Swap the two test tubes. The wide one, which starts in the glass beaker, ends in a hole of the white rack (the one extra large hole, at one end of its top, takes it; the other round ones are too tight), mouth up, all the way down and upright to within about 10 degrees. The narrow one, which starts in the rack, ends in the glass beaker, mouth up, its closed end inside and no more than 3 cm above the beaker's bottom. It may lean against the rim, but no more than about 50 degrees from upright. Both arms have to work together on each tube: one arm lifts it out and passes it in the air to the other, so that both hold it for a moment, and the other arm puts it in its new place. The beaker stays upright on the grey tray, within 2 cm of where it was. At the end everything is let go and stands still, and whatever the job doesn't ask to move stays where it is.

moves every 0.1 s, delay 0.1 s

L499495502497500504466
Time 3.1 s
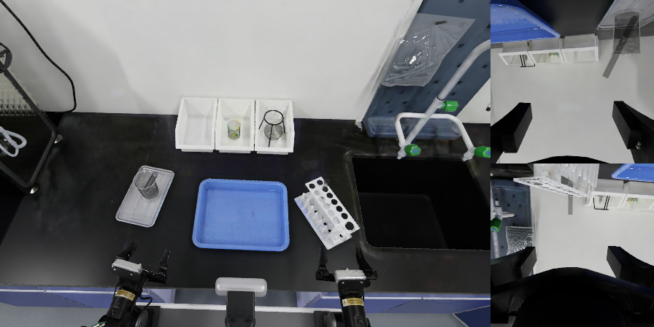C556 R574713322500511599400507499087 L436720322522521595403495524086

L498490505494500509466
L497482512490500515480
L497469518489501518500
L497462526490503519500
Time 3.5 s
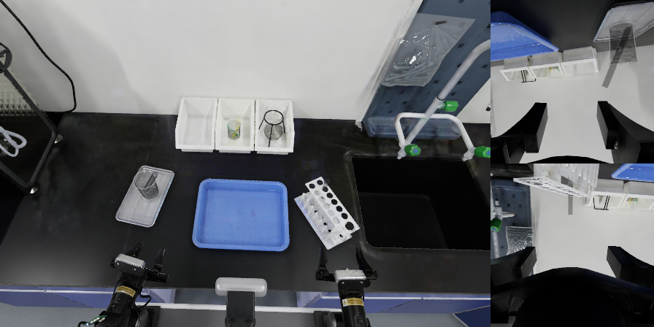C556 R574713322500511599400507499087 L435721323520533592404487525052

L497463532489505519500
L497469536489506518500
L498476529493506511500
L499478532493507509500
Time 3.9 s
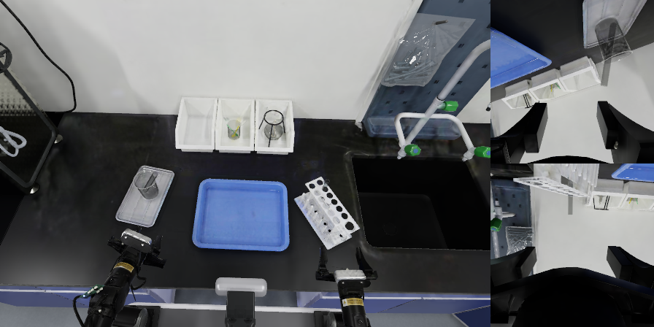C556 R574713322500511599400507499087 L433714332514550586410470532052

L501480527495507506500
L500481534494508506500
L498483539494509506500
L498484544493510506500
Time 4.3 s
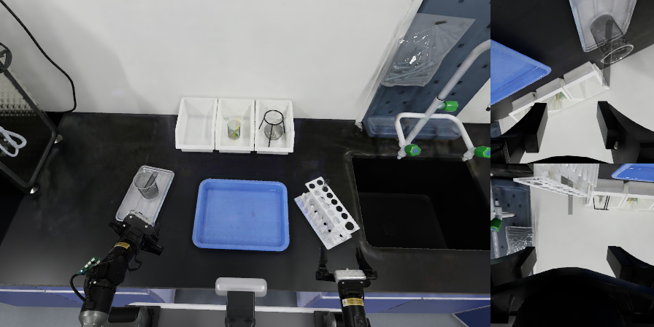C556 R574713322500511599400507499087 L432712341514559579417464542052

L496486546494511505500
L496490546495511503500
L495494546495511502500
L499490533499509500500
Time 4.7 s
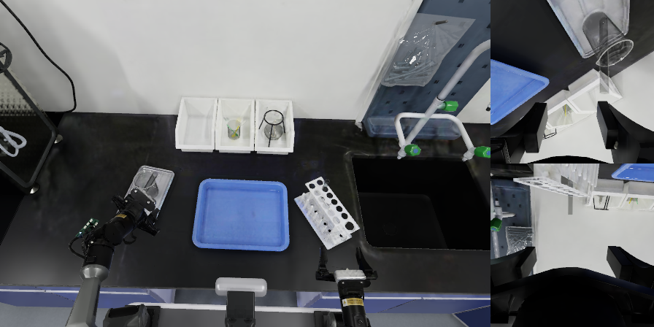C556 R574713322500511599400507499087 L429713355517569570425462555052

L498491532500509499500
L497493533500509499500
L497493535500510499500
L498492531500509498500
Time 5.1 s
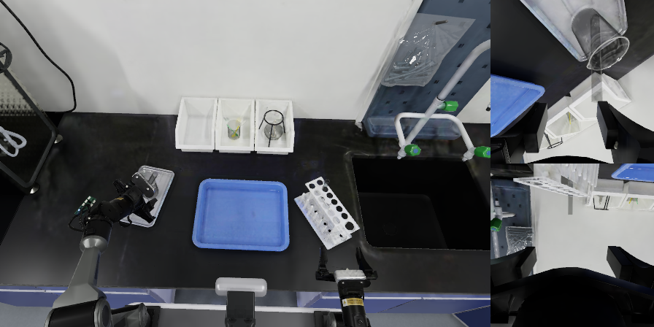C556 R574713322500511599400507499087 L425717366519573566432462563052

L500490525501508497500
L503488520502507496500
L505486516503506495500
L506483513504505495500
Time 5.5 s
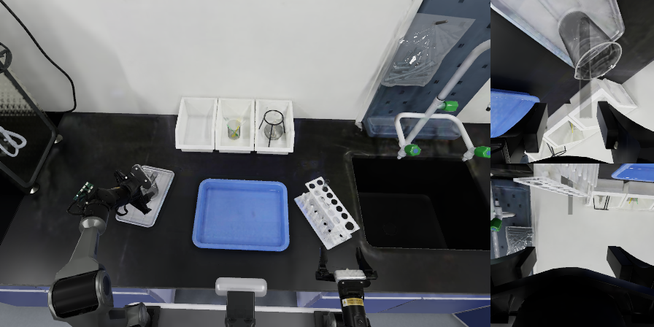C556 R574713322500511599400507499087 L421721374522576562437462568052

L507482511504505495500
L508480510504505495500
L509480510504505495500
L509479510504504494500
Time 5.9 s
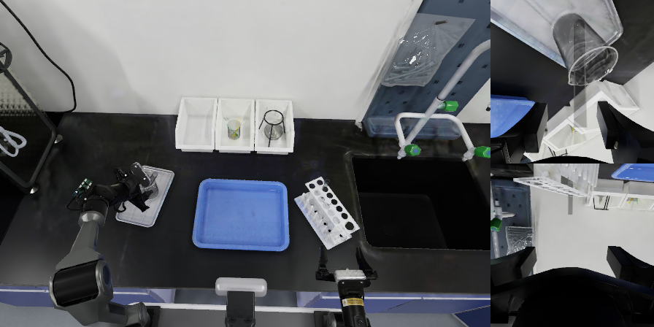C556 R574713322500511599400507499087 L419723377523576561439462570052

L509479510504504494500
L511477507504504494500
L512476505504504494500
L513475503504503494500
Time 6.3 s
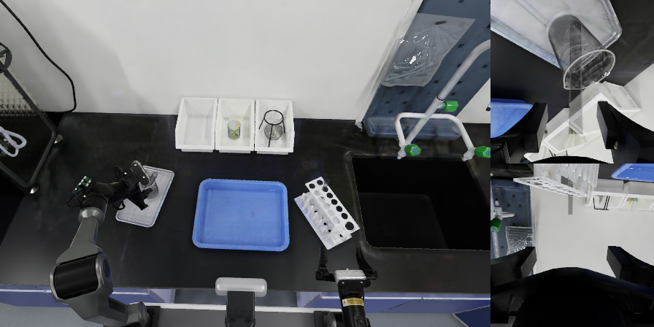C556 R574713322500511599400507499087 L418725379524576561440462571052

L513475502504503494500
L514474502504503494500
L514474502504503494500
L512478501503502495500
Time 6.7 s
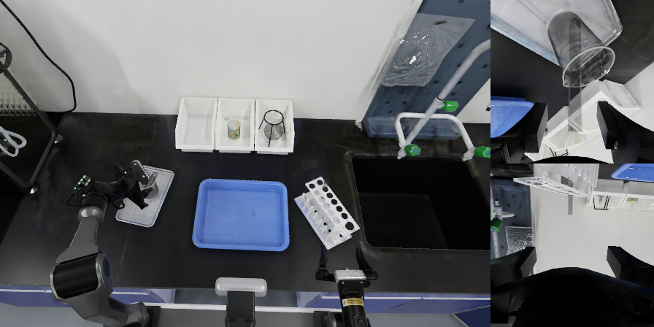C556 R574713322500511599400507499087 L419723379525575561440463571052

L508485500502501497500
L505491499
L504496500
L502499500
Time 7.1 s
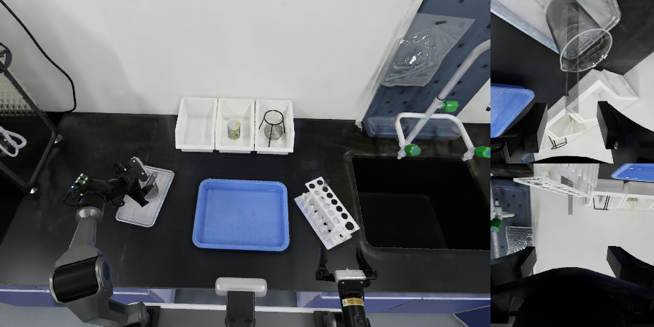C556 R574713322500511599400507499087 L421719379528573562440463571052

hold
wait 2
L507509511501501500500
L512518521
L512521524502501500500
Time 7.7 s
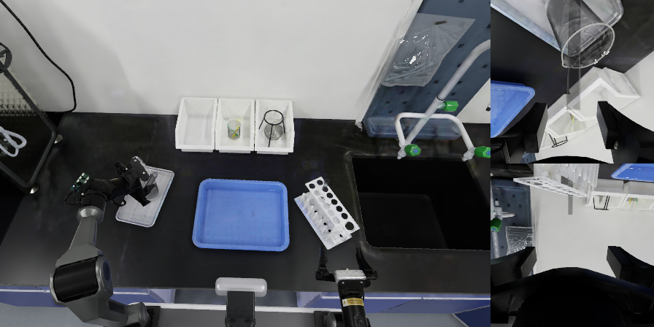C556 R574713322500511599400507499087 L423719381530573562440463571052

L508520521
L504516517
L501509511501500501460
L499505506501500502460
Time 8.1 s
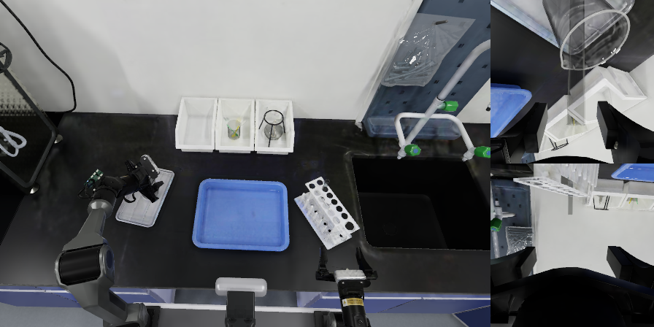C556 R574713322500511599400507499087 L427725387531572563440463571045

L498502503500500502473
L498502502500500501491
L498502502500500501491
L498502501500501502491
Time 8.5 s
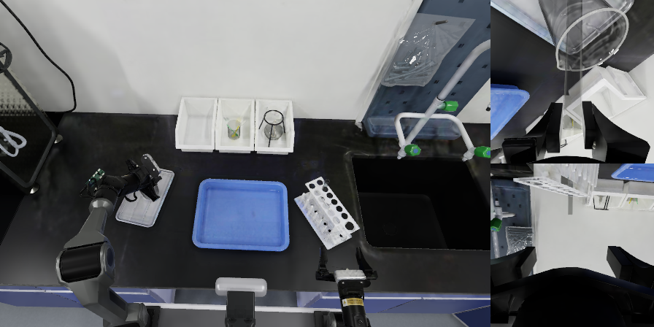C556 R574713322500511599400507499087 L427726388531571563440463571019

R502489510500501501460 L499486500
R504479520500502502460 L500471499
R504471530501502503473 L502460497
R502462536504501503492 L503453496
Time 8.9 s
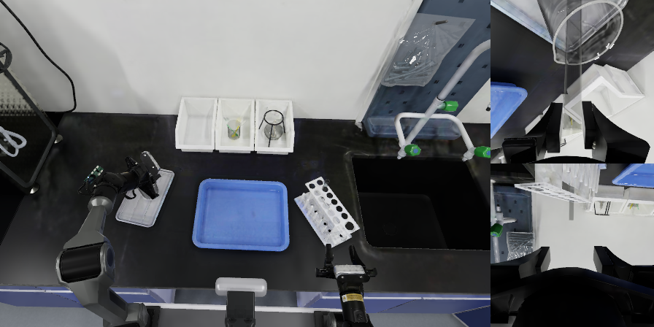C556 R574714325502516599400507500050 L427721388530572563441463571019

R501458539506501504500 L503452495
R501464530507500503500 L502465496
R496466531507498503500 L504466496500500499490
R490468536507495502500 L507463497
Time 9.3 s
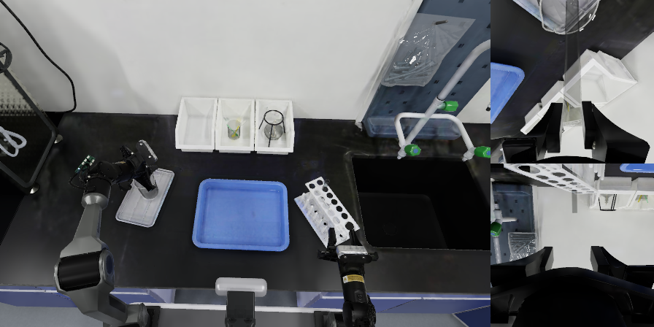C556 R575708334503516599400503503045 L428708388531572562441463572019

R487465541507493501500 L509456497
R490468531508495501500 L506466498
R484466527509492501500 L517475497501501498490
R478465525509490500500 L528482498501503496490
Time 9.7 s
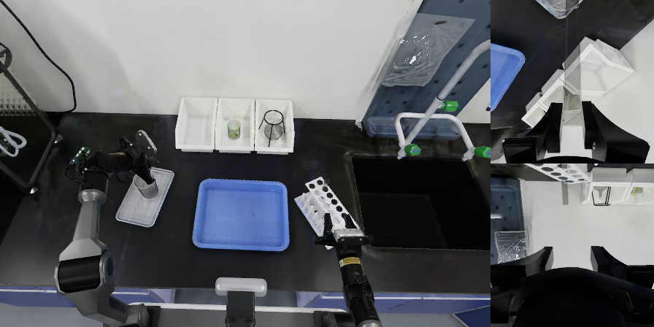C556 R572704344497515599400502497045 L431697387532572561442464573019

R471462527510487501500 L538482499501504494490
R478465521509490500500 L527485500502503496490
R476466516509490501500 L528487498501503495490
R472467514508488501500 L533488497501503494490
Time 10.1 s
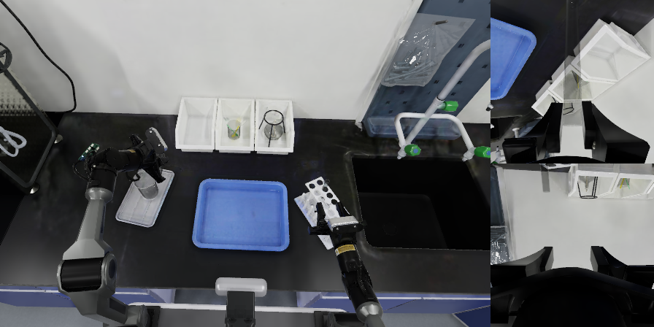C556 R566700351487513598401502486045 L441694386538572558445467577019

R467465514508486501500 L541487496501504493490
R473468511508489501500 L532489498501502494490
R473469510508488501500 L532488496501502493490
R471470509507488502500 L534487495501503493490
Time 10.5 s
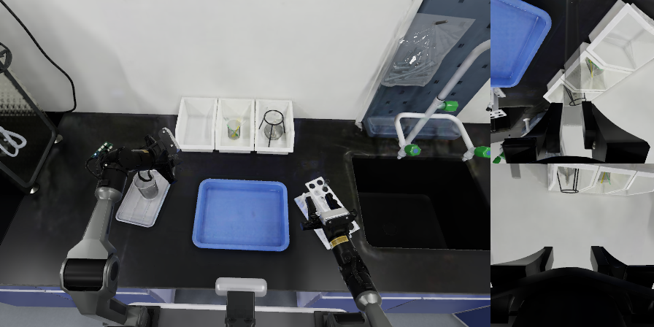C556 R557697355474511596404503473045 L453693384544571554447472580019

R466468510507486502500 L540486493501504492490
R473471507506489502500 L531487495502503493490
R474472506506489502500 L531487493501503493490
R472473505505488502500 L534486491501503493490
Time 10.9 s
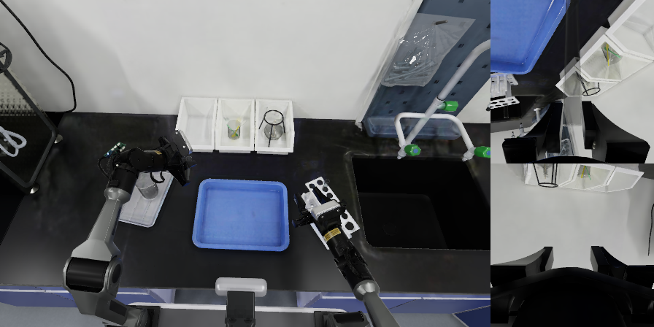C556 R548694358461510592408504460045 L464691381551570550451476584019

R468473505505486502500 L539485489500503492490
R475474504505489502500 L530486492501502493490
R476475502504489502500 L530485490501502493490
R474476502504489502500 L532484488500503493490
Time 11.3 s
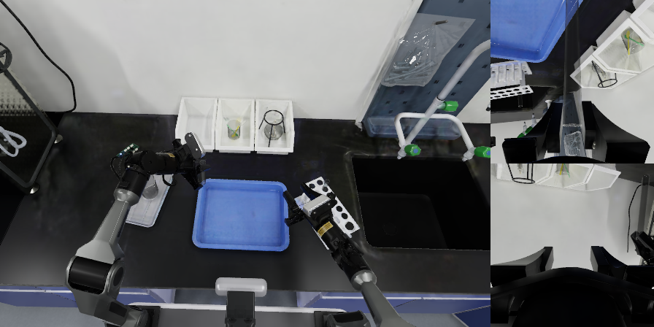C556 R538692359448511585415505448045 L475690377557568545454481587019

R470477502503487502500 L538483485500504492490
R478477502503491502500 L529484489501502493490
R478478500503491502500 L529486487500502493490
R477480500502490502500 L531485485499503492490
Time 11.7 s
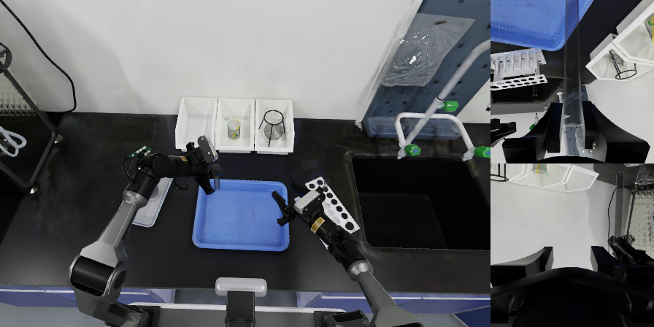C556 R529692359437513577423505436045 L486689372563567540458486590019

R473481500501489502500 L536483481499504491490
R480480500502492502500 L527484486500502493490
R481481500501492502500 L524485487500502493490
R481482500501492501500 L521485488500501493490
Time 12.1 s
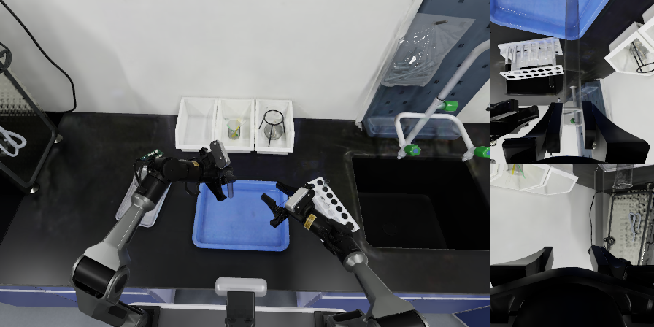C556 R521693358427516567433504426045 L495687365568565533463491593019

R481482500501492501500 L521485488500501494490
R484481500501494502500 L519485489500501494490
R490480502502497503500 L513486494501500494490
R492480503502498503500 L507488499502499495490
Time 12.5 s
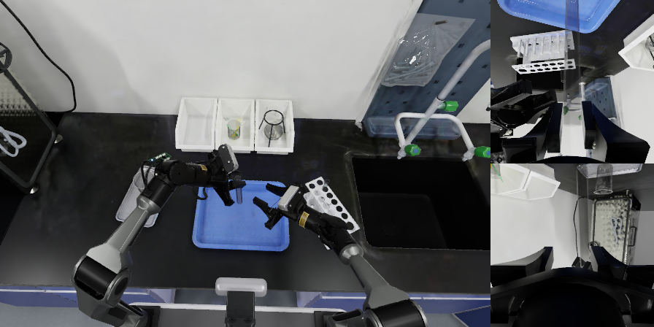C556 R514695356420520557442502418045 L502686361571564529466495594019

R493480504502499502500 L503489502502498496490
R493479504502499502500 L502489503503498497490
R494479504503500502500 L501489503503498497490
R494479504503500503500 L501490503503498497490
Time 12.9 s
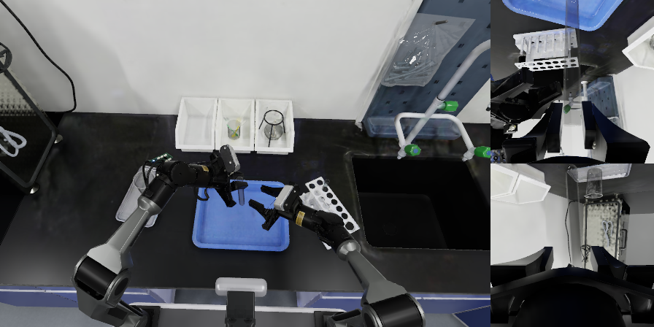C556 R511696355417523551447501415045 L503685360572564528467496594019

R495480505503500503500 L501491503502498497490
R496479506502501503500 L500494502502499498490
R498477507503502504500 L500496501
R500476508504503504500
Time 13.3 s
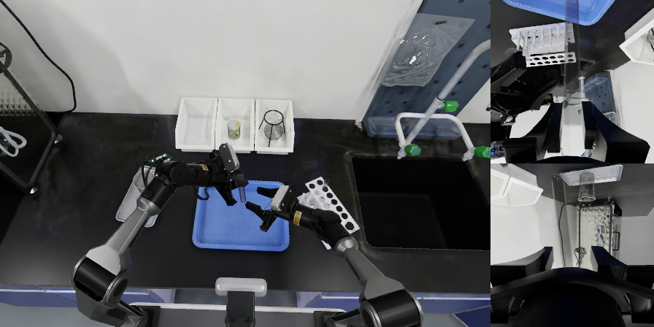C556 R508698354415525547452500412045 L503683360573562531465495594019

R502476508504504504500
R503475509504505504500
R503475509504505504500
R503475509505505504500
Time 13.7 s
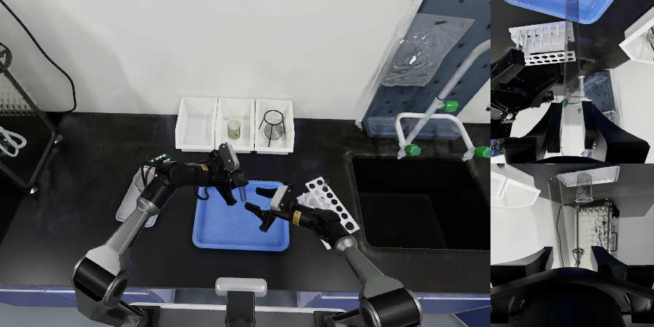C556 R508697354415526546453500412045 L503683360573561531465495594019

R503479508504505504500
R503485506503504503500
R503491504502503501500
R502496502
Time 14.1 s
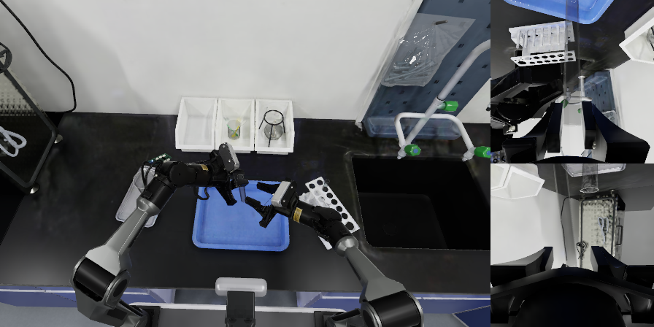C556 R508692356416521549450500414045 L503683360573561531465494594019

hold
hold
hold
R491502505501500497500
R484504509503501494500
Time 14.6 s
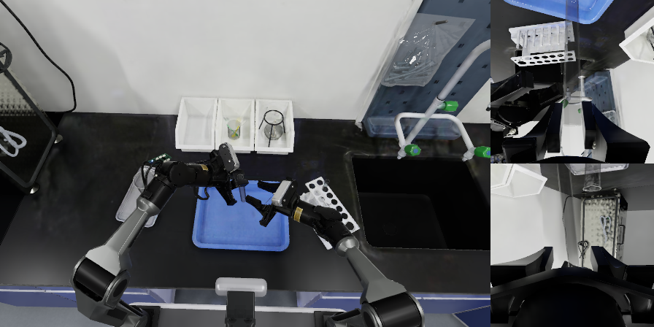C556 R509691356416521551449502414045 L503683360573561531465494594019

R481506512503501492500
R484510512502501492500
R487510511502501493500
R490510509502500493500
